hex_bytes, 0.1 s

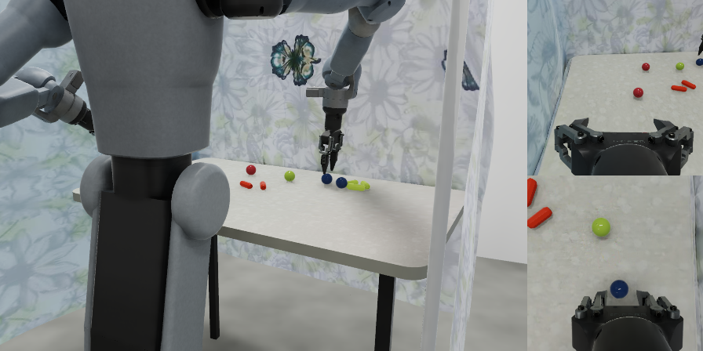R 196 302 1361, -6 100 6, 57 -1 82, 47. L -375 216 1280, 55 57 61, 76 -2 -65, 103. Camera 350, 0 23 97, 100 0 0

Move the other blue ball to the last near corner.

7FE7FB8568008008007E6800800800800800800000
